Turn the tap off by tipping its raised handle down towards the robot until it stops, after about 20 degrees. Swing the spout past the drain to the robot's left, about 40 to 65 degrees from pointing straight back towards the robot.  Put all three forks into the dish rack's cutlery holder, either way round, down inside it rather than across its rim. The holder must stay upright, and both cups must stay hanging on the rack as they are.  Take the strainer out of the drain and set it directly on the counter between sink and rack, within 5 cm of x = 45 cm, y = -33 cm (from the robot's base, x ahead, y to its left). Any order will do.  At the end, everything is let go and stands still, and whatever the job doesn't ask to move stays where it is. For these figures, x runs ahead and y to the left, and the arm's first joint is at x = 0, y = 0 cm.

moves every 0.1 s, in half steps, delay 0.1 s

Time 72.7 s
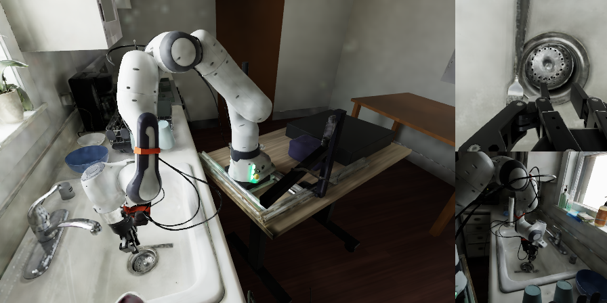C531 R419687386514599502519500402030e459529435

R498522568503516480500
R498534566503514482500
R501544550502512484500
R507544528500508488500
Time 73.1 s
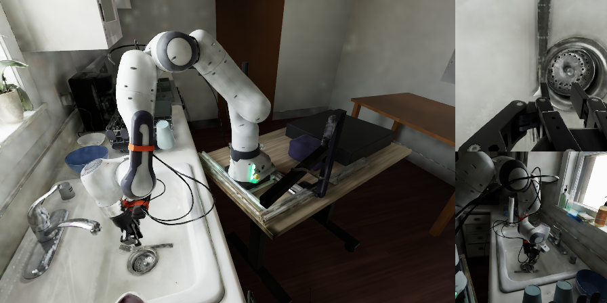C531 R419689397522598503512501401030e457530439

R508548510500504490500
R506548498500502494500
R502548494
R494542490
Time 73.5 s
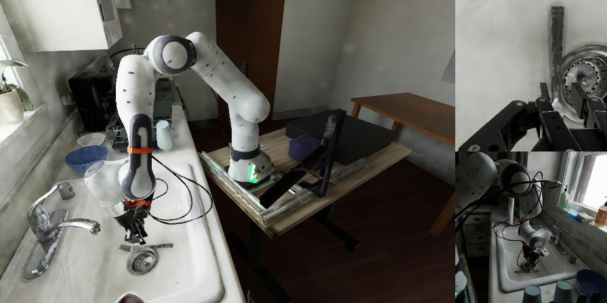C531 R422693400525597503510501401030e454533440

R490540488
R486540488
R486542490
R486542490
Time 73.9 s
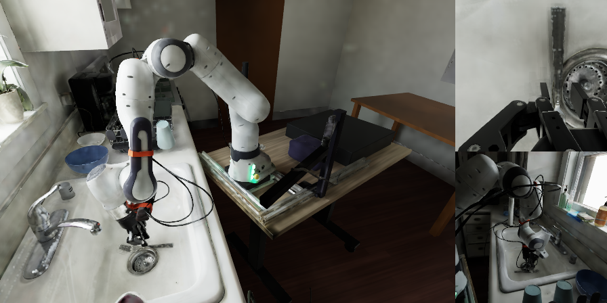C531 R422695399526597503510500401030e453535439

R488544490
R486540490
R486534492
R484528492
